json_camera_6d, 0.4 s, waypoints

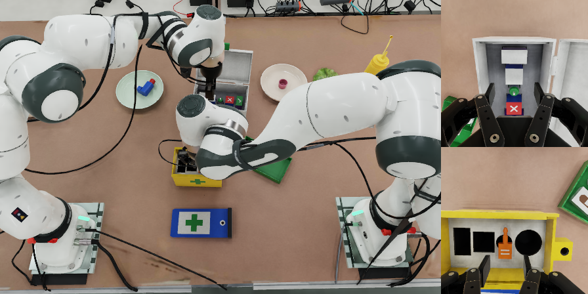R -62 60 1026, 2 44 90, 100 1 -3, 48. L -31 -208 1133, 0 44 90, 11 -89 44, 64. Camera 1070, 0 -44 -90
{"right": {"position": [-0.062, 0.060, 1.026], "rotation": [0.017, -0.897, 0.443, 1.000, 0.006, -0.027], "gripper": 0.048}, "left": {"position": [-0.031, -0.208, 1.133], "rotation": [-0.994, -0.102, 0.050, 0.114, -0.890, 0.441], "gripper": 0.064}}

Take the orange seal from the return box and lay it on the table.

{"right": {"position": [-0.065, 0.075, 1.060], "rotation": [0.017, -0.900, 0.436, 1.000, 0.014, -0.009], "gripper": 0.048}, "left": {"position": [-0.031, -0.208, 1.133], "rotation": [-0.993, -0.102, 0.050, 0.114, -0.890, 0.441], "gripper": 0.064}}
